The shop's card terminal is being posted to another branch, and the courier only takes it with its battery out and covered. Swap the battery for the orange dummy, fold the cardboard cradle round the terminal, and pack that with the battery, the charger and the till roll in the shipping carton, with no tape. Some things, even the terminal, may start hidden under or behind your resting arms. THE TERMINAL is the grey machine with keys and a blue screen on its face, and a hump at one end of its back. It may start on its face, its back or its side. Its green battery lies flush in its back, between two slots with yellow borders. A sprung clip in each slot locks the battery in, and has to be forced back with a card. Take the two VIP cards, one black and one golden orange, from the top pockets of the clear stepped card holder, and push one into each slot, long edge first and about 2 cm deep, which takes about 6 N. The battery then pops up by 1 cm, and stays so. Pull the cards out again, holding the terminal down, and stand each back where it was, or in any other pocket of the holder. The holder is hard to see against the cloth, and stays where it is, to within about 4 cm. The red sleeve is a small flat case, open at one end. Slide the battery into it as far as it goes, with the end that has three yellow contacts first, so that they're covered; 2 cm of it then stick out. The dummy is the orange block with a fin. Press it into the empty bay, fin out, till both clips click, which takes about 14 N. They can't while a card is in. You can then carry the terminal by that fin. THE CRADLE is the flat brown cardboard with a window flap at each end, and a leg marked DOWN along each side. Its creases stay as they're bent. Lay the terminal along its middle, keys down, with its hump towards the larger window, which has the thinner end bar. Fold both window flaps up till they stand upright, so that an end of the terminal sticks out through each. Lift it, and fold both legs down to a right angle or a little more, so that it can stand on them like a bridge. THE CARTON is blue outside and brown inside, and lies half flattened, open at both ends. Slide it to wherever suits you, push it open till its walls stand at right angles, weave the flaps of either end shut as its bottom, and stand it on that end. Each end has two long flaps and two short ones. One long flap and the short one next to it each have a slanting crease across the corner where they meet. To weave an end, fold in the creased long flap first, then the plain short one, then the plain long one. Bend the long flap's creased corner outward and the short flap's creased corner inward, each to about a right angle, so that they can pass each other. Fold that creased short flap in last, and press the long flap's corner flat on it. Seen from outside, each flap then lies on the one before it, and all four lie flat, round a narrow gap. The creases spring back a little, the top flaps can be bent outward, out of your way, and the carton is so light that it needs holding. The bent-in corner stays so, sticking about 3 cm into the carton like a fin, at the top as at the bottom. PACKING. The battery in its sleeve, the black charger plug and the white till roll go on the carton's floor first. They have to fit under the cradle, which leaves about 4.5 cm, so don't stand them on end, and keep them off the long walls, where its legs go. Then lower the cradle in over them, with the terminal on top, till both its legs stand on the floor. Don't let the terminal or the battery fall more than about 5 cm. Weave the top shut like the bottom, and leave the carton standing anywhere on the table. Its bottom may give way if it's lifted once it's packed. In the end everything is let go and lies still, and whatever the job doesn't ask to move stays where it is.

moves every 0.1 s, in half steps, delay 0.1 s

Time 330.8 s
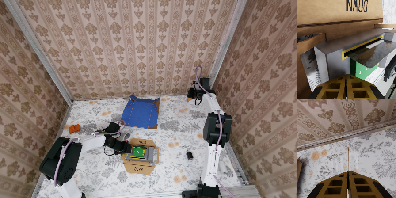C547 R574683430483569570595529495001 L471713334567574492573433492000

R499484497 L493508502502498507500
R499490497 L493508502502498507500
R499494497 L491508501500498506500
R501494498 L491508501500498506500
R501494498 L491508501500498506500
R501494498 L493508502502498507500
R499494497 L493508502502498507500
R499494497 L493508502502498507500
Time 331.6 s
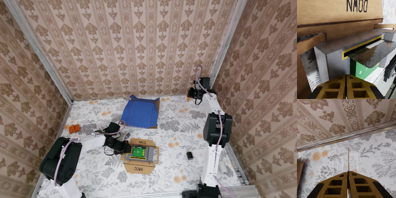C547 R574682430483569571595529495001 L471713334567574492573433492000

R500492500 L493508502502498507500
R499490502 L493508502502498507500
R501490503 L491508501500498506500
R502492501 L491508501500498506500
R502494501503500499500 L493508502500498506500
R500496500 L493508502502498507500
R500498500 L493508502502498507500
L493506502502498505500
R501500498 L493508502502498507500
R501500498 L493508502500498506500
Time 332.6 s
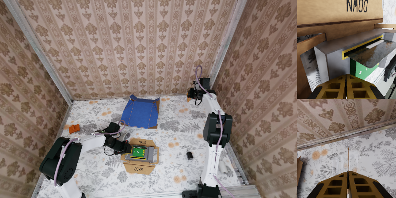C547 R574683429483569570595529495001 L471713334567574492574433492000

R500500500503500499500 L492508499500498506500
R499494502 L491508501500498506500
R501490503 L493508502502498507500
R501490503 L493508502502498507500
R501490503 L493508502502498505500
R501490503 L493508502502498507500
R501490503 L492508499500498506500
R501492503 L492508499500498506500
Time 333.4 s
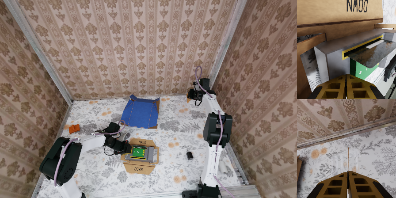C547 R574684429483570570595529494001 L471713334567574492574433492000

R499494502 L492508499500498506500
L493508502500498506500
L493508502500498506500
L493508502502498507500
L493508502502498505500
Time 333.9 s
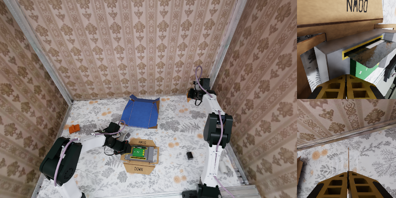C547 R574683429483569571596529495001 L471713334567574492574433492000

L493508502502498507500
L494508500500498506500
L492508499500498506500
L492508499500498506500
L494508500500498506500
L494508500500498506500
L493508502500498506500
R500504500 L493508502502498507500
R502508501497500501500 L493508502502498505500
R500514500 L493508502502498505500
R499516502 L492508499500498506500
R497522501496498501500 L492508499500498506500
R499526502493498502500 L492508499500498506500
R499530502493500502500 L492508499500498506500
R499534502493498502500 L494508500500498506500
R499542504491498501500 L493508502500498506500
R499548504489498502500 L493508502502498507500
R499548504489498502500 L493508502502498507500
R499554504489498502500 L493508502502498507500
R499560504487498502500 L493508502500498506500
R499560504487498502500 L491508501500498506500
R498566506487498502500 L493508502500498506500
R498572506484498503500 L493508502502498505500
R498572506484498503500 L493508502502498505500
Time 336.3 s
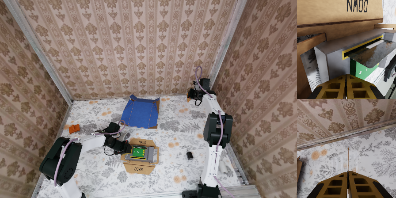C547 R574683429483569571596529495001 L471713334567574492574433492000

R500568506486500504500 L493508502500498506500
R499558504489500502500 L492508499500498506500
R499552504489498502500 L492508499500498506500
R499552504489500502500 L494508500500498506500
R501552504489500502500 L494508500500498506500
R499554504489500502500 L494508500500498506500
R501552504489500502500 L493508502502498507500
R499552504489500502500 L493508502502498507500
R501552504489500502500 L493508502
R501554504489500502500 L491508501500498506500
R501552504489500502500 L491508501500498506500
R499554504489498502500 L493508502500498506500
R499552504489500502500 L493508502
R499552504489500502500 L493508502
R499552504489498502500 L493508502
R501552504489500502500 L493508502
R501554504489500502500 L493506502
R499552504489498502500 L493508502
R500500500500500500500 L493508502
L493508502
L493508502
L493508502
L493508502
R500500500 L493508502
L493508502
L493508502
L493508502
L493508502
L493508502
L493506502
L493508502
L493508502
L493506502
L493508502
L493508502
L493508502
L493506502
L493508502
L493508502
R500502500 L493508502
R499502502 L493508502
R499504502 L493508502
R499506502 L493508502
R501508503 L493508502
R501510503 L493506502
R501510503 L493508502
R501512503497500501500 L493508502
R501514503 L493508502
R499514504 L493508502
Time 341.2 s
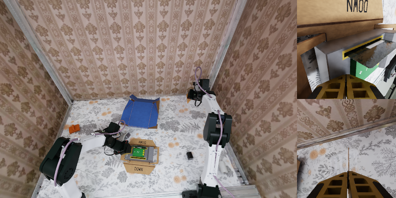C547 R574685429483569570596529494001 L471713334567574492574433492000

R499520502 L493506502
R499522502 L493508502
R499524502494500500500 L493508502
R499526502493500502500 L493508502
R499528502493500502500 L493506502
R499536502493500502500 L493508502
R498542499491500501500 L493508502
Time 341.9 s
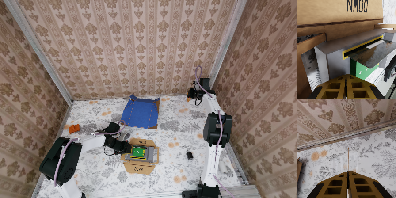C547 R574683430483568571596529495001 L471713334567574492574433492000

R500542500491500501500 L493508502
R500542500491500501500 L493508502
R500542500491500501500 L493506502
R500542500491500501500 L493508502
R500542500491500501500 L493508502
R500542500491500501500 L493508502
R500538500491500501500 L493508502
R501526498493500502500 L493508502
R500508500 L493508502
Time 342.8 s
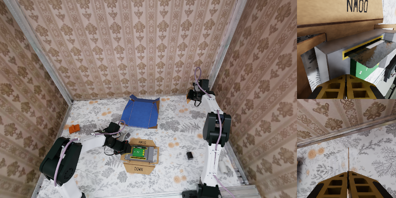C547 R574688430483571568595529493001 L471713334567574492574433492000

R499494502 L493508502
R499492502 L493508502
L493508502
L493508502
L493508502
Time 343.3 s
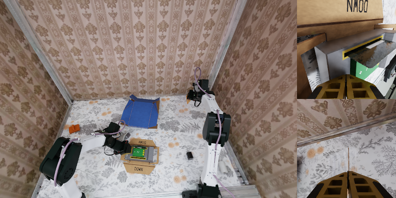C547 R574688430483572568595529493001 L471713334567574492574433492000

L493506502
L493508502
L493508502
L493508502
L493508502
L493508502
R500502500 L493508502
R500504500 L493506502
R500508500 L493506502
R500510500 L493508502
R500512500 L493508502
R500514500 L493508502
R500516500498500499500 L493508502
R500520500 L493508502
R502522501 L493508502
R502524501496500501500 L493506502
R502526501 L493508502
R500526500 L493508502
R500518500 L493506502
R500512500 L493508502
R500512500 L493508502
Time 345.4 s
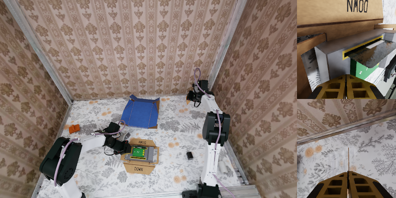C547 R574691430483573567595529493001 L471713334567574492574433492000

R500512500 L493508502
R500510500 L493508502
R500510500 L493508502
R500510500 L493508502
R500508500 L493508502
R500508500 L493508502
R500508500 L493508502
R500508500 L493508502
R500508500 L493508502
R500506500 L493508502
L493508502
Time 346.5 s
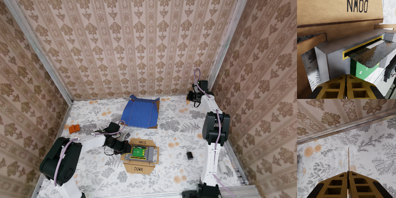C547 R574692430483573566595529493001 L471713334567574492574433492000

L493506502
L493508502
L493508502
L493508502
L493508502
R499498502500500500540 L493508502
R499498502500500500540 L493506502
R499498502500500500535 L493508502
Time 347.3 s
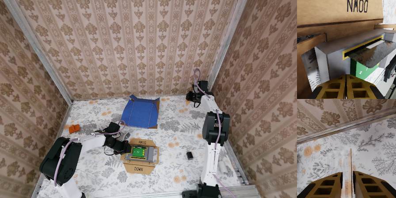C547 R574692430483573566595529493015 L471713334567574492574433493000

R501498503500500500512 L493508502
R502496501502500501506 L493508502
R501494503 L493508502
R499494502 L493508502
R499492502 L493508502
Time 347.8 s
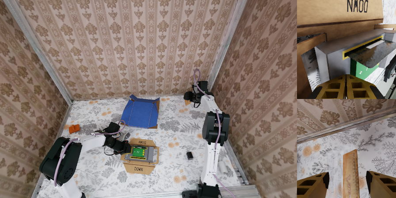C547 R574693430483573566595529493050 L471713334567574492574433493000

R500494500 L493508502
R500494500 L493508502
R500494500 L493508502
R500494500 L493508502
R500494500 L493508502
R500494500 L493508502
R500494500 L494508500
R500492500500500500487 L493508502
R500490500500500500487 L493508502
R500488500503500499492 L493508502
R500484500 L493508502
